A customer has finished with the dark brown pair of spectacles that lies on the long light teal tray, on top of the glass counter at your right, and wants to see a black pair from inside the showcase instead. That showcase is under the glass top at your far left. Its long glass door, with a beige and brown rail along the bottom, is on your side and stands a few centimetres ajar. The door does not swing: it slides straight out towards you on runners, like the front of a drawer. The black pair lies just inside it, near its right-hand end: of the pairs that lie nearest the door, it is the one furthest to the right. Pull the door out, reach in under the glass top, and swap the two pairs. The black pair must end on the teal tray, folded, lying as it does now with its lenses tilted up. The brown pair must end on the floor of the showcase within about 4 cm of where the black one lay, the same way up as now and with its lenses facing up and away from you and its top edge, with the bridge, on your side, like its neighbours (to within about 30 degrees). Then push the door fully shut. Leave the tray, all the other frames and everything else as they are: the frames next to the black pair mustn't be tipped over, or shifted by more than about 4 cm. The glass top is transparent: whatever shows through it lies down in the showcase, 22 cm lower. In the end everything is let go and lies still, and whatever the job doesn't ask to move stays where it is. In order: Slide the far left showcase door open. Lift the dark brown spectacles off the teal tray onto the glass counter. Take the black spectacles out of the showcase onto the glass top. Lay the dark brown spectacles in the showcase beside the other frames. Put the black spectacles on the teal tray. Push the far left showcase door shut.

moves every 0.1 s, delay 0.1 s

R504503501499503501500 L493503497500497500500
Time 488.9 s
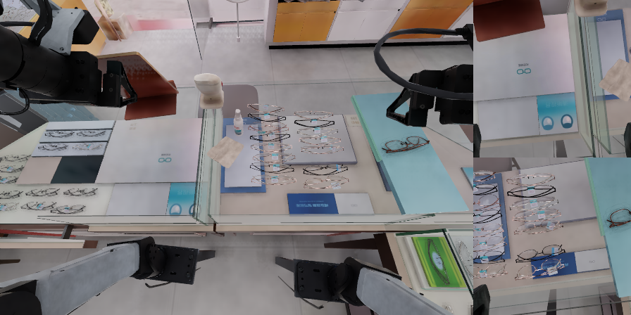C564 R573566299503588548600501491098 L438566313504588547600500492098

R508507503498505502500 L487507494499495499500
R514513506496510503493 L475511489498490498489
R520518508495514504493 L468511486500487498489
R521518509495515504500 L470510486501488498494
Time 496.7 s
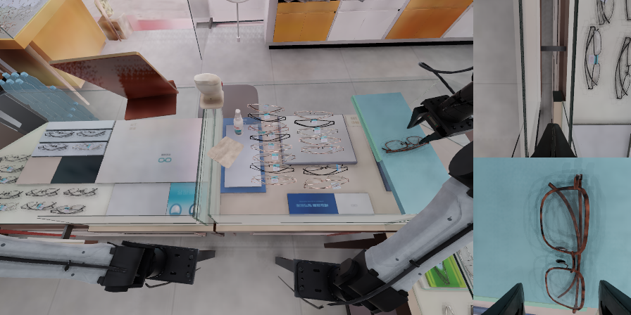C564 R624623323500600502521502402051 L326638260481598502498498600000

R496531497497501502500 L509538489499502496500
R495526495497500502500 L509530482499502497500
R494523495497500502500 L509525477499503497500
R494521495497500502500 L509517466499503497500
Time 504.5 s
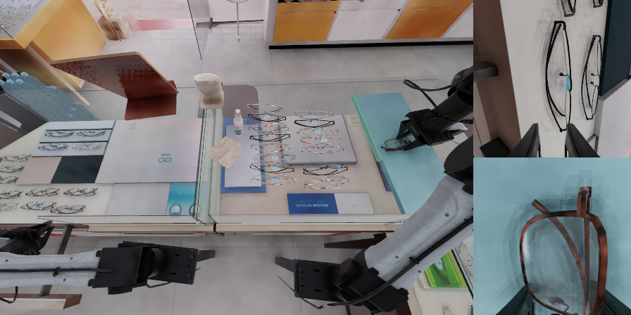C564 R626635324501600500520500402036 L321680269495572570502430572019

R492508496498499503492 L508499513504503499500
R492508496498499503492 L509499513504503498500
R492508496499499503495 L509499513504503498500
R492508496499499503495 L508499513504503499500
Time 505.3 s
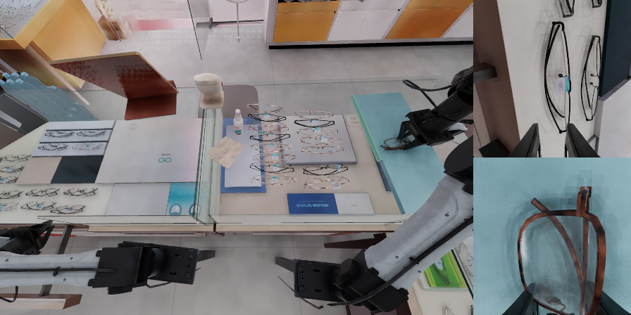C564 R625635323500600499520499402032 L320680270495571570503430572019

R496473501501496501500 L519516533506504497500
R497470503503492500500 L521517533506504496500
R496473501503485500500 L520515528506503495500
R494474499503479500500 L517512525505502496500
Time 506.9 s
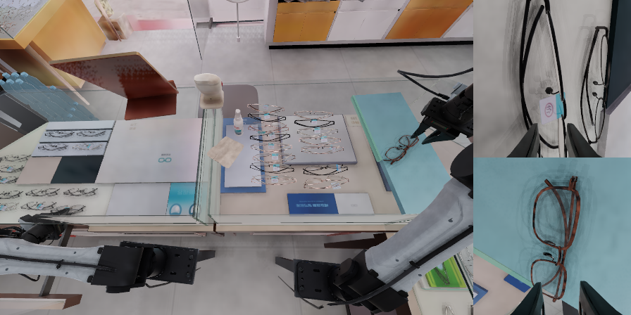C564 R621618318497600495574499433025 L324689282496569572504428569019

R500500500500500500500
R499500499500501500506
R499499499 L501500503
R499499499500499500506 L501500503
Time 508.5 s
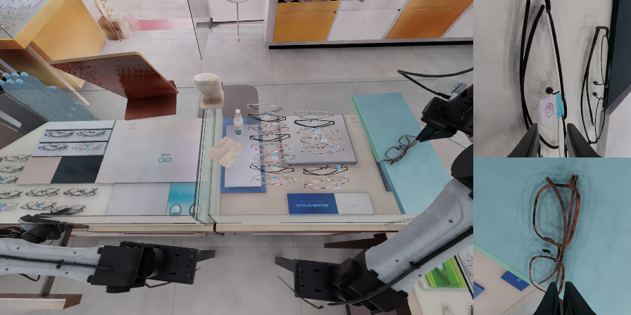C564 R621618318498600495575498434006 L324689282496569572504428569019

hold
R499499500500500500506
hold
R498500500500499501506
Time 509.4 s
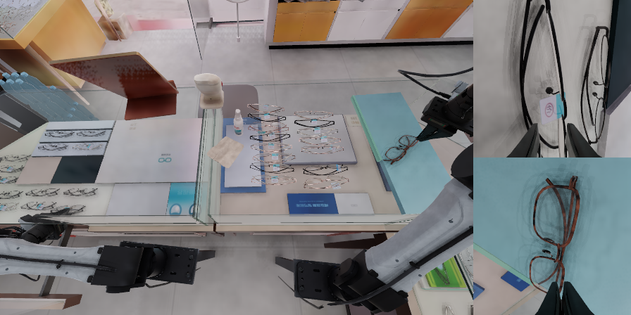C564 R621617318498600495575498434007 L323689282496569572504428569019

R494508499501508500512 L508501506
R491510498501510501525 L509501507502502498500
R490506498502511500518 L512502509502502497500
R490504499503511500522 L513502511503503497500
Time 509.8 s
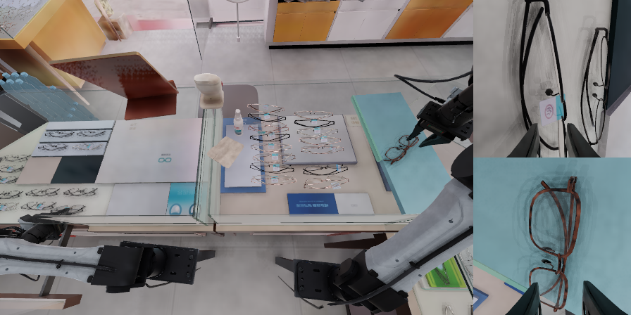C564 R621622318498600495570498429034 L323689283496569572505428569019

R490502499504511500514 L514502512503503497500
R490505500504508500510 L514502511503503497500
R490509500503506500500 L515502510503503496500
R491505499502503500500 L513502508503502497500
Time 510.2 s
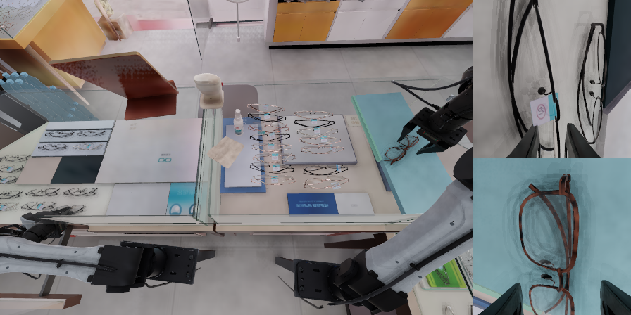C564 R621628317498600496563498422054 L324689284497568573505427569019

R491504499 L512502507502502497500
R492504501 L512503506502502497500
R491502501 L510502506502502497500
R491501501 L510502506502502497500
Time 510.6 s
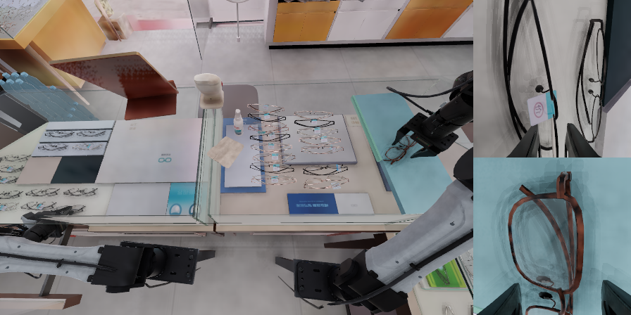C564 R621632317499600496561498421054 L325689285497568573506427568019

R492501501 L509502506502502498500
R491501501 L509501506502502498500
R491502501 L509500506502501498500
R491503501 L509500506502501497500
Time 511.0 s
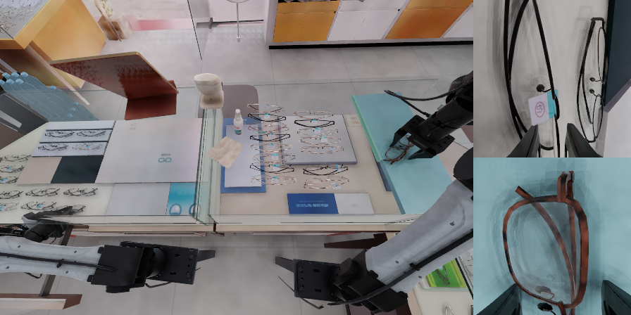C564 R621634317499600497561498421054 L325689285498568573506427568019

R491503501 L509501506502501497500
R491504501 L508500507502501498500
R491506500 L508500507502501498500
R490506500 L508500506502501497500
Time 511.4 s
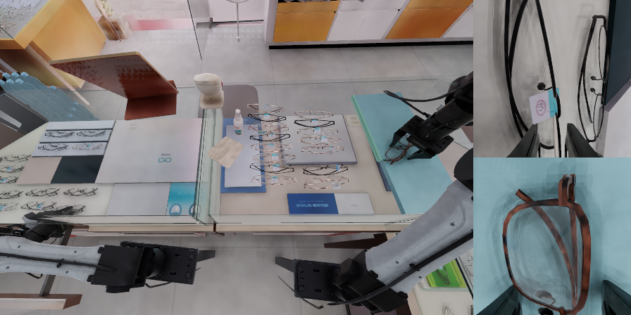C564 R621635317500600498561498421054 L326690285498568573505427568019

R490505499 L508500506502501498500
R490506499 L507500506502501498500
R490505499 L508500506502501498500
R490505499 L508500506502501498500
R490505499 L508500506502501498500
R490505499 L508500506502501498500
R490505499 L508500506502501498500
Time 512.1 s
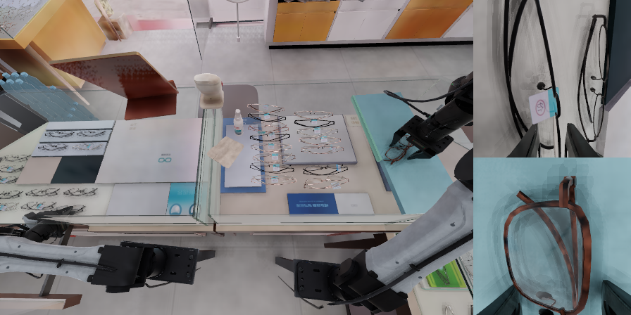C564 R621635317500600498561499421054 L326690285498568573505427568019

R490505499 L506499505
R490505499 L502498504
R490505499 L500497502
R490505499 L499498501
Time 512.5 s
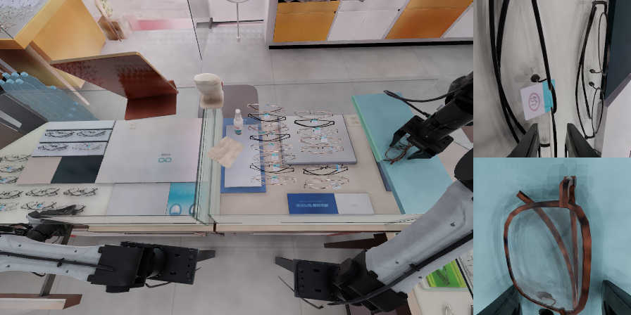C564 R621635317500600498561499421054 L328690286500567574505426567019

R490505499 L499498500
R490505499 L499498501
R491505499 L499498500
R491505499 L499498500
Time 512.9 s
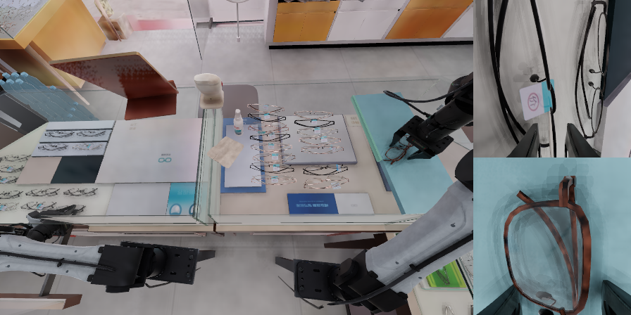C564 R621635317500600499561499421054 L328690286500567574505426567019

R491505499 L499498500
R491505499 L499498500
R491505499 L499498500
R491505499 L499498500
R491505499
R491505499
R491505499
R491505499
R491505499
R491505499499500502495 L499499500500500500495
R491505499499499502495 L499498500500500500495
R492505498499499503492 L499498500500500500492
R492505497499499503492 L499498500500500500493
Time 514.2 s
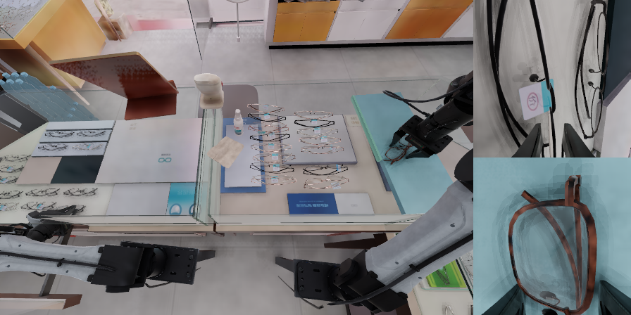C564 R620635318500600499561499420049 L328690286500567574505426567014

R493505497499499502492 L499498500500500500495
R494505497499499502492 L499498500500500500495
R494505496498500502492 L499499500500500500495
R494505496498500502492
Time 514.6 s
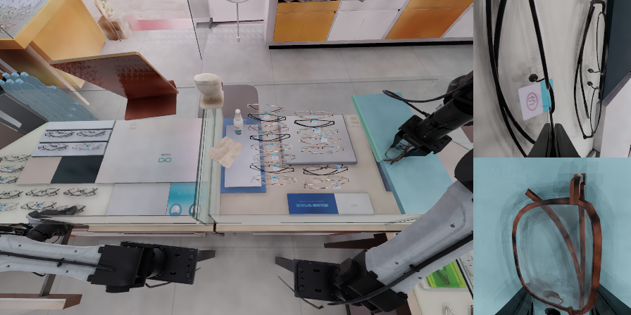C564 R620635318500600500561500420037 L328690286500567575505426567003

R494505496498499502492
R494505497498499502492
R494505497498499502492
R494505497498499502495 L498499500500500500506
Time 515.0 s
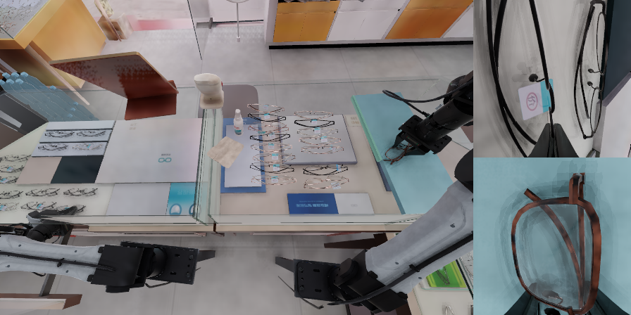C564 R620635318500600500561500420031 L328690286500567575505426567002

R494505497498499502495 L498499500
R494500497499499502506 L498493498
R494495497 L497487496
R495485497 L497476491
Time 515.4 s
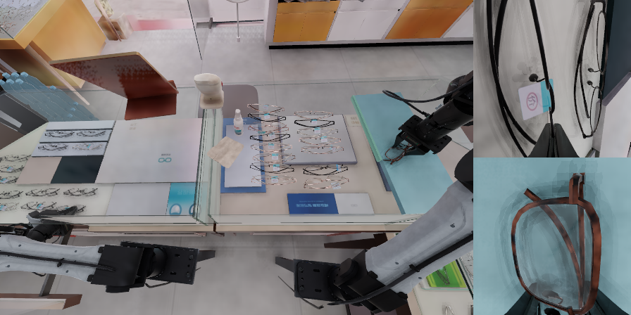C564 R620635318500600500561500420030 L328690286501567575504425566003

R496476498 L495465485
R499469501501496500500 L492457478500501505500
R504465506504493498500 L487453468500500507500
R507467510506493497500 L487463471500500507500
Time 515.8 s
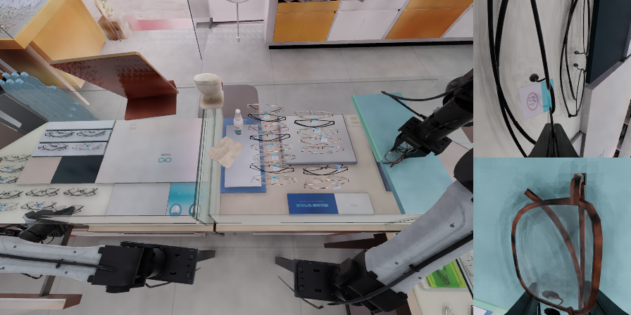C564 R617633315495600493562498421030 L331683284504567574501426567003

R505468508507488497500 L490467469500500507500
R504468506507483497500 L494467469500501505500
R504468506507483497500 L494470473500501505500
R504464506508481496500 L489466469500501508500
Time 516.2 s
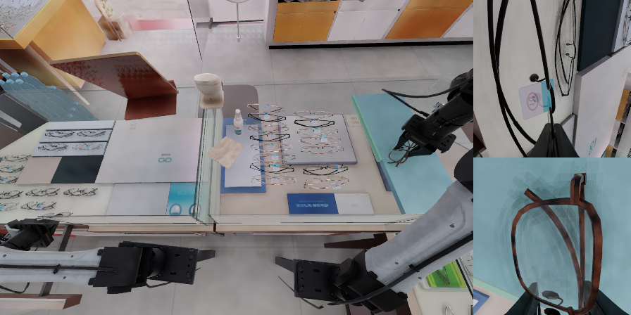C564 R616630314495600492569498428030 L330675275504567574499425567003

R504463506508480496500 L487463468500501509500
R504464506508482496500 L486464471500501509500
R503463506508479496500 L482465472499501511500
R503462505508477496500 L483466474499501510500
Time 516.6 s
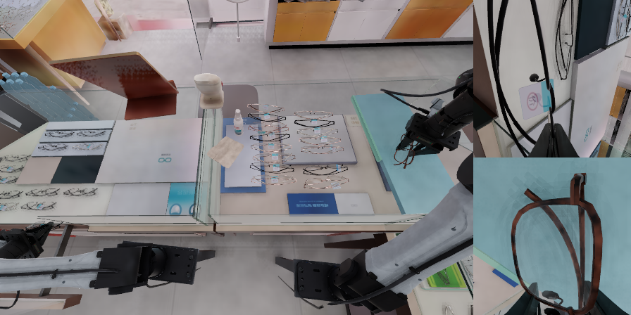C564 R616626313495600492580500440030 L331668267505566575498425566003

R502460504508474496500 L485473481499502509500
R503460504508474496500 L486480486499501509500
R504464505508479496500 L487485490499501508500
R504466505508482496500 L489486492499501507500
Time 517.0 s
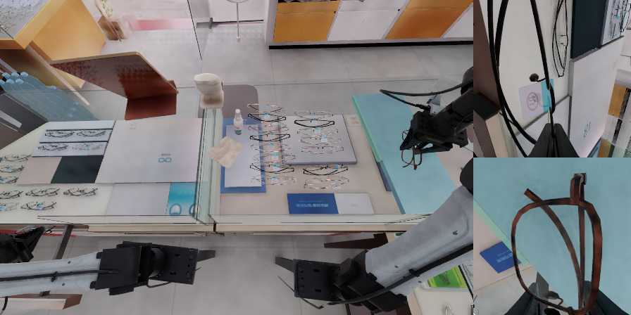C564 R615621312495600493591501459030 L330664264504566575501425566003

R503468505507483496500 L489486492499500507500
R503468504507484496500 L489486492499500507500
R504468505507485496500 L489486492499500506500
R504468505507485496500 L490486492499500506500
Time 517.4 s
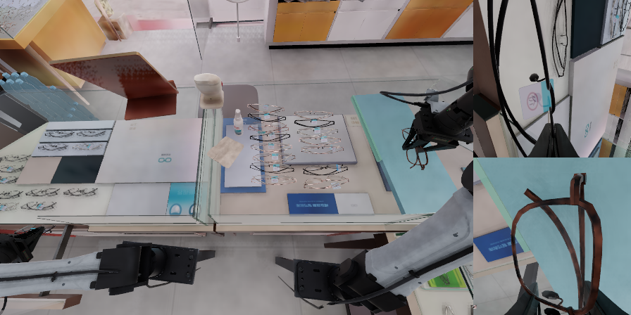C564 R614619311495600492596503472030 L330664264504566575501425566003

R504468505508485496500 L489486492499500506500
R504470505508489496500 L489486492499500506500
R504472505507492496500 L489486492499500506500
R505475506507495496500 L489486492499500506500
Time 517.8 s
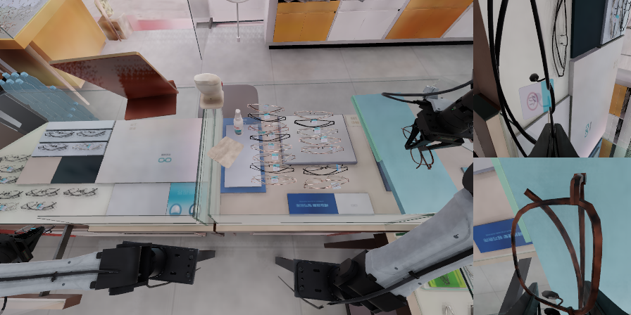C564 R613616310495600493599504483030 L330664264504566575502425566003

R505476506507497496500 L489486492499500506500
R505477506507498496500 L490488492499500506500
R505477506507498496500 L493491494499499504500
R505477506507498496500 L496495497
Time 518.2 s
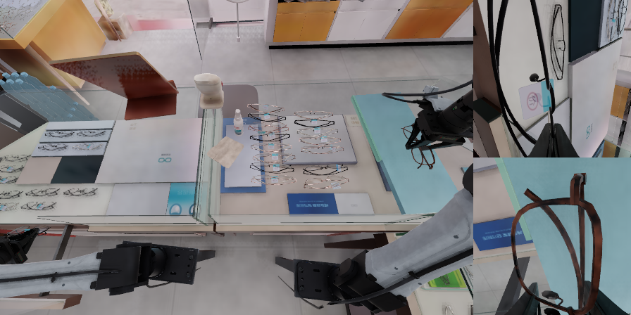C564 R613616310495600493599504485030 L328661262501566575505425566003

R505477506507498496500 L499499499
R505477506507498496500
R504477506507498496500
R504480505506499496500
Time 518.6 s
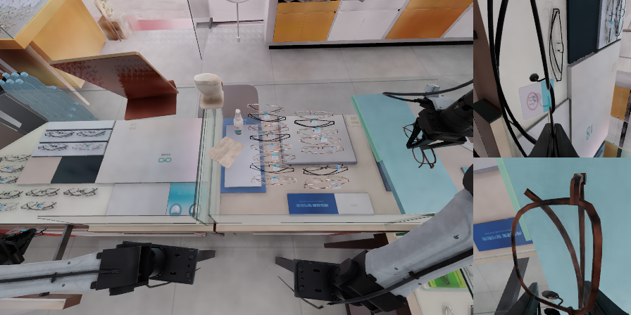C564 R614615311496600494599503486030 L327660262501566575505425566003

R502487503504499498500
R501494501
R501496501
R501496501
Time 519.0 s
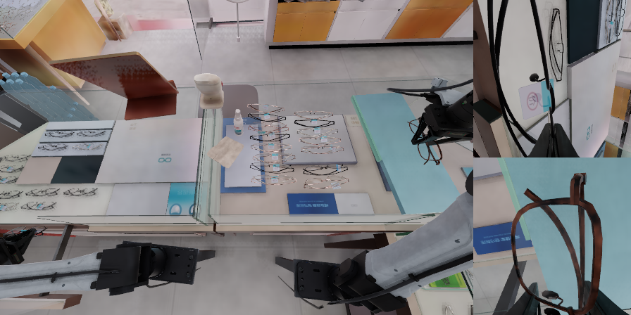C564 R614611311498600497599501487030 L327660262501566575505425566003

R501496501 L501502500
R501496501 L501502500
R501496501 L502502500
R501496501 L501502500
R500497500 L502502500
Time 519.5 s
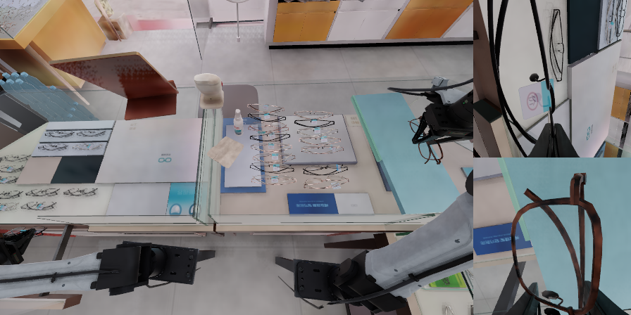C564 R615611312499600498599501487030 L327660262500567575505425566003

R500498500 L501502500
L501502500
L501502500
L501502500
L501502500
L501502500
L501502500
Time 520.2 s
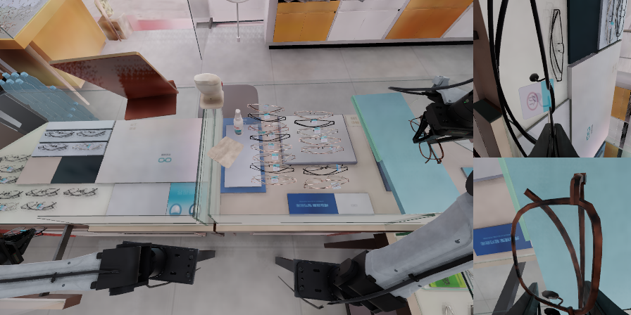C564 R615610312499600499599501488030 L327660262500567575505425566003

L502502500
L501502500
L502502500
R494501498499497500500 L502495497
R487501497499494500500 L502489494
R475502493499488500500 L502476488
R465503491499483500500 L502464483
